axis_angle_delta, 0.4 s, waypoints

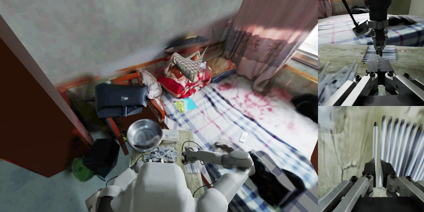R 383 -233 25, 0 0 -100, 31 -95 0, 12. L 358 -108 129, 29 -92 -26, -95 -30 -1, 0. Camera -46 6 1327, 66 4 -75, 8 -100 2

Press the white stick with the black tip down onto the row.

right position: 0.1 0.1 3.4; rotation: 0.64 -0.02 0.77 0.6; gripper: 3.0
left rotation: 0.91 -0.01 0.41 0.1
